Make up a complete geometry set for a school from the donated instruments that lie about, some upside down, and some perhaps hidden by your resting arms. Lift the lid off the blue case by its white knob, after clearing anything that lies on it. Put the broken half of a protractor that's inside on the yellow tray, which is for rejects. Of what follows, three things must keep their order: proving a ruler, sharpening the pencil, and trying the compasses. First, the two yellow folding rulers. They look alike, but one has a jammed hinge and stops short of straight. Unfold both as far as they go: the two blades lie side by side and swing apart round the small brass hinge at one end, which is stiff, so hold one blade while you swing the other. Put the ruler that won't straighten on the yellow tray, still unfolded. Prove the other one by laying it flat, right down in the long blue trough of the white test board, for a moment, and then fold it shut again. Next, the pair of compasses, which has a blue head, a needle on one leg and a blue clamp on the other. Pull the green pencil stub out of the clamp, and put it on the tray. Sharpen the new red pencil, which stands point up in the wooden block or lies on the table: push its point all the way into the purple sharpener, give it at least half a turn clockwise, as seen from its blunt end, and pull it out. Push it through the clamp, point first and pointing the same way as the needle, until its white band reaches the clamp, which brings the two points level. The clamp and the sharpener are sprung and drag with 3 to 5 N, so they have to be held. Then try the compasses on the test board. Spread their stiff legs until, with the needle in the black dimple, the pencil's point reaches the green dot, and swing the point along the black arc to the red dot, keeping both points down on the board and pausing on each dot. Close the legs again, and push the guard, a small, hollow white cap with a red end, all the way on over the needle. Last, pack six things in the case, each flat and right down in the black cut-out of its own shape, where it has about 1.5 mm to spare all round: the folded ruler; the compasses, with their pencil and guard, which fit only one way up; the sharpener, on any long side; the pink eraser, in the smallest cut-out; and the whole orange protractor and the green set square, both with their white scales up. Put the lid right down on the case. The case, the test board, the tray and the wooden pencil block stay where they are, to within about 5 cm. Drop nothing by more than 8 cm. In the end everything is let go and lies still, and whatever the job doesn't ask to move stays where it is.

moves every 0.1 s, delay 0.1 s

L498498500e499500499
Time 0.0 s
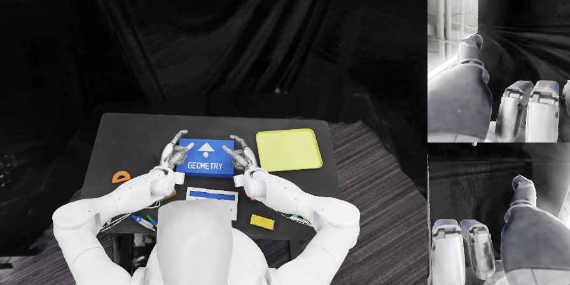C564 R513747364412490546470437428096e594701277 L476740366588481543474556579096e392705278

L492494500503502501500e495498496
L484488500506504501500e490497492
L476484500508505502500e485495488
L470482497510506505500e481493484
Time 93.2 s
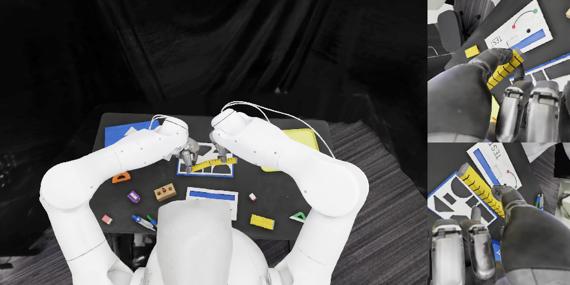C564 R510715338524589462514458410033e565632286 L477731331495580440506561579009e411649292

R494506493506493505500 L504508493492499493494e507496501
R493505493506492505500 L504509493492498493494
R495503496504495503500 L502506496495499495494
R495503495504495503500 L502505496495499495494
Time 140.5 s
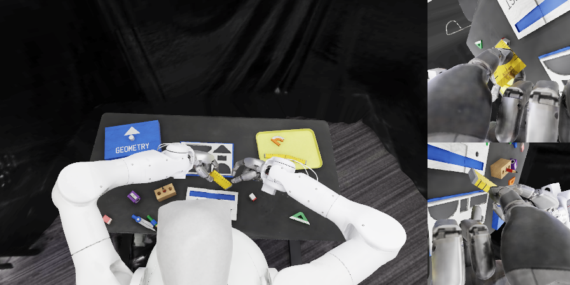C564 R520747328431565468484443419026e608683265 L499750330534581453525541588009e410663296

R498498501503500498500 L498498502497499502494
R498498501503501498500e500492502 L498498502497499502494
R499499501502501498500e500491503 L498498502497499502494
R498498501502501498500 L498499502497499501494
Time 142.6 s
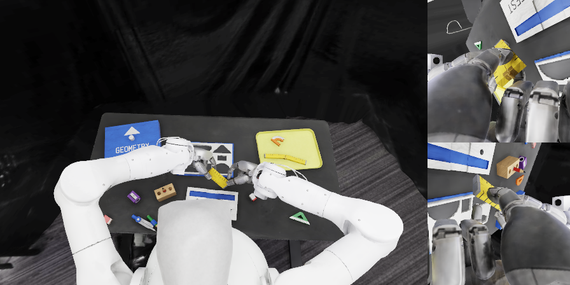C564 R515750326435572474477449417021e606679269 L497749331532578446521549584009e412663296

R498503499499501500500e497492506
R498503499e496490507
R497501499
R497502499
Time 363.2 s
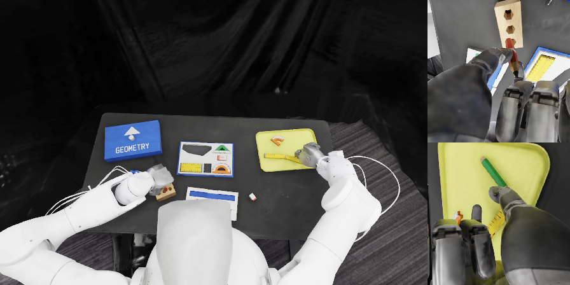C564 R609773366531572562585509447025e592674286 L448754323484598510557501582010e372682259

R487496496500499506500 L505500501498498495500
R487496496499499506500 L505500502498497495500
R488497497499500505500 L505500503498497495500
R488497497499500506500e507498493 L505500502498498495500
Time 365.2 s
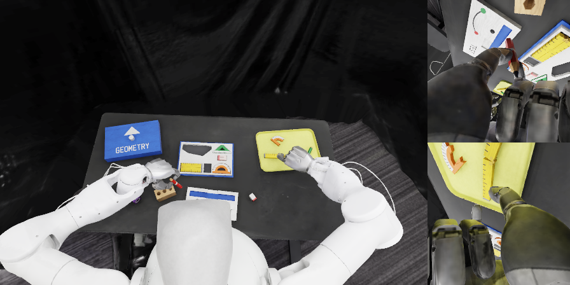C564 R581766357495583556575540448025e602670276 L458753327522597495540496591010e373686260

R487497496499499506500 L505500502498498495500
R487497496499500506500e507506490 L505500502498498495500
R487497497499500506500e509508488 L505500502498497495500
R489498496499500505500 L505500502498497495500
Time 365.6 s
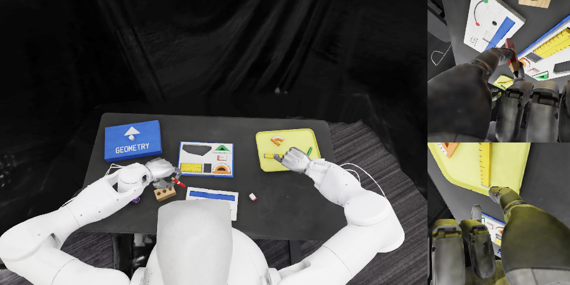C564 R576764356487583554572545448025e603672274 L460753328530595493537495593010e373687261

R488497496500500505500 L504500502498498495500
R488497496500499506500 L505500501498498495500
R488497496499499506500e505508492 L505500502498498495500
R487497496499500505500e507509490 L505500502498498495500
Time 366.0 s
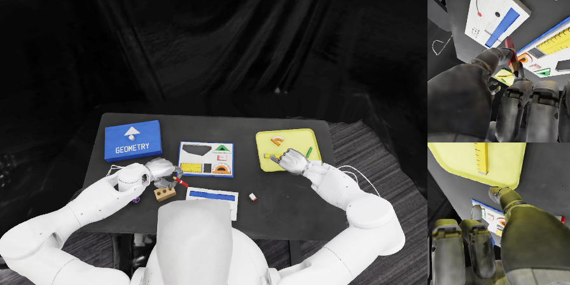C564 R570763354480582553568551448025e604673272 L462753328538592491533495594010e373688261

R489498496499500506500 L505500501498497495500
R488498497499499506500 L505500502498497495500
R487497497499500505500 L505500502498498495500
R487497496499500505500e505509491 L505500502498498495500
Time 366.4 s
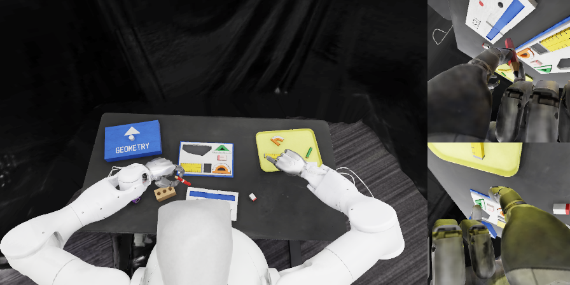C564 R565762352472581552564556447025e606676270 L464753329545589490529496596010e374689262

R488497496499500506500e506511490 L505500502497498495500
R489498495499500506500 L505500501497498495500
R487497496499499506500 L505500502498497495500
R488497496499499505500 L505500502498498495500
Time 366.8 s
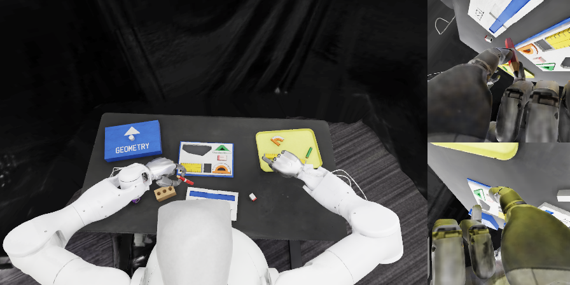C564 R559760350465579550559560446025e607678267 L466753330552584488526497597010e375690262

R488497496499499505500e503509493 L505500502498498495500
R487497497499500506500e503511492 L505499502498497495500
R488498496499500506500 L504500501498498495500
R488497496499499506500 L504500502498498495500
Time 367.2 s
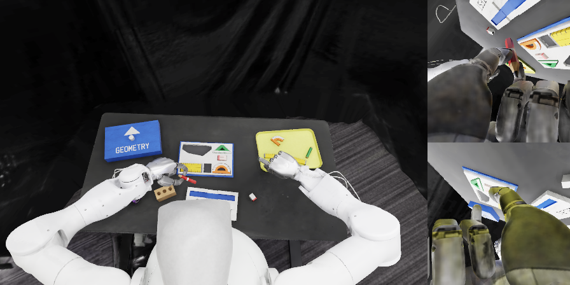C564 R554759349458577549554564446025e608681266 L468753331559580488522498598010e375691263

R487497496499500506500 L505500502498497495500
R487498496499500505500e501509495 L505500501498498495500
R488497497499499505500e502511494 L505500501498498495500
R488498496499499505500 L505500502498497495500
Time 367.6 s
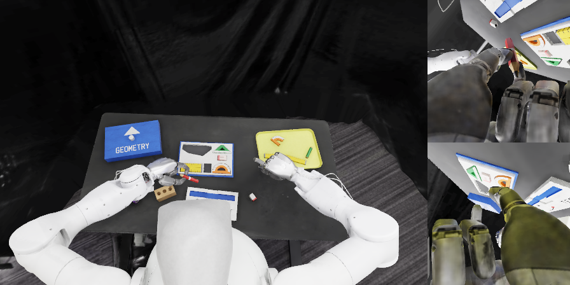C564 R548758347451574547549567445025e608683265 L470753331566574488519500598010e376693263

R487498496499500506500 L505500502498498495500
R487497496499500506500 L505500502498498495500
R487497496499500506500 L505500502498497495500
R488497497499500506500e500511495 L505500502498498495500
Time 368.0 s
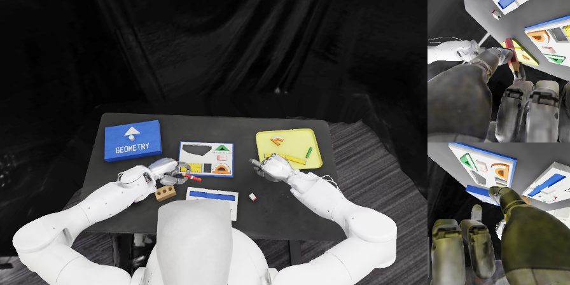C564 R543756345445570545543570444025e608686265 L473752332572569488515501599010e377695264

R488497496499499505500e501513493 L505500501498498495500
R488498495499499505500 L505500501498498495500
R487498496499500506500 L505500502497498495500
R487497496499500506500 L505499502497497495500
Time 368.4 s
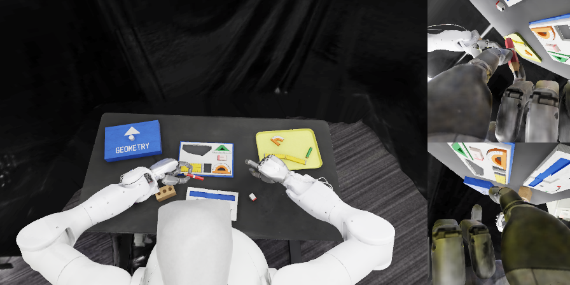C564 R537755343439566544538573443025e608689263 L475752333577563488512504599010e378696265

R487497497499500506500 L505500502498497495500
R488497497499499506500e499513495 L505500502498498495500
R488497496499499506500e499514493 L505500501498498495500
R488499495499500505500 L505500501498498495500
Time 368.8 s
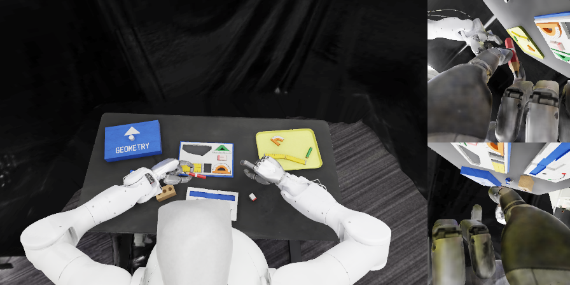C564 R532753342433561542532575442025e607693263 L477752334582556489509506599010e379698265

R486497496499500505500 L505500502498498495500
R487497496499500506500 L505500502498497495500
R488497497499500506500e497513496 L505500502498497495500
R487497496499499505500e498515494 L504500502498498495500
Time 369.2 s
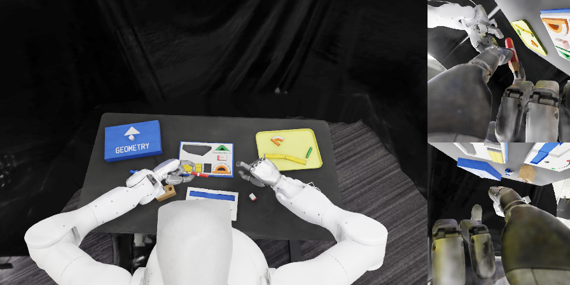C564 R526752340428556541525576441025e606696263 L479752335587549491505509599010e380701266

R487498495499499505500 L504500501498498495500
R487498496499500506500 L505500501498497495500
R487497496499500506500 L505500502498497495500
R488497497499499506500 L505500502498498495500
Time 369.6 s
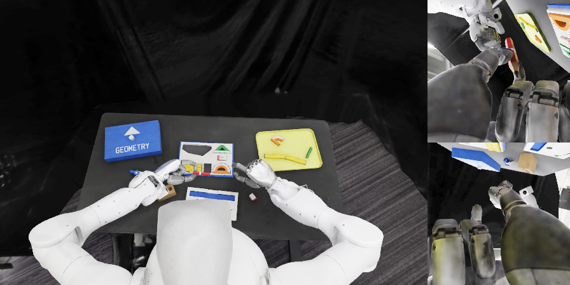C564 R521751338423550540519577439025e605700262 L481752335591542493502511599010e381703266

R489497497500499505500e496515493 L505500501498498496500
R490498497500500504500e497517490 L504500501498498496500
R492500497499500504500 L503500501498499496500
R492499497499500503500 L503500501499499497500
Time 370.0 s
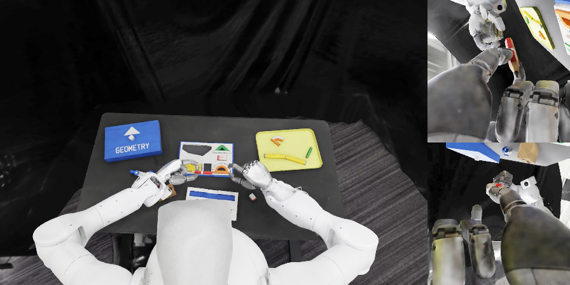C564 R516750337419545539514578439025e603705260 L483752336593535494501514599010e382705266

R493498498499500503500 L503501501499499498500
R493498498500500503500e496512493 L502501501499499498500
R494499498500500503500e496514491 L502500501499498497500
R495501497 L502500501499498497500
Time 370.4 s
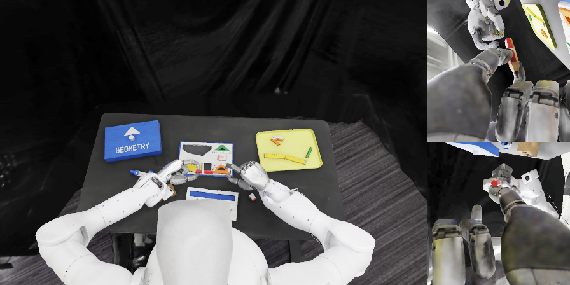C564 R513749336417541538510578438025e602708259 L484752336595531495500516599010e383706267

R495499499499500502500 L502500501
R495499499499499503500 L502500501499499499500
R496499498e496511493
R497499499e496512490 L501501500500500498500
